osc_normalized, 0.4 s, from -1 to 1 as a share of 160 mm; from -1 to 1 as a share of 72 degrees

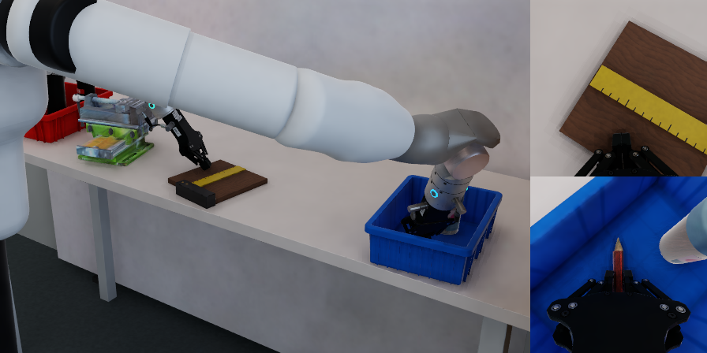R 558 -439 19, 39 34 -85, 79 -60 12, 11. L 582 62 22, 24 -50 -83, -90 -43 -1, 0. Camera -476 -856 609, 74 54 -40, 59 -81 0

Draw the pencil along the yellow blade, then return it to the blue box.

[-0.012, -0.007, 0.290, -0.005, 0.005, 0.001, 1.00, 0.000, 0.000, 0.000, 0.000, 0.000, 0.000, 1.00]
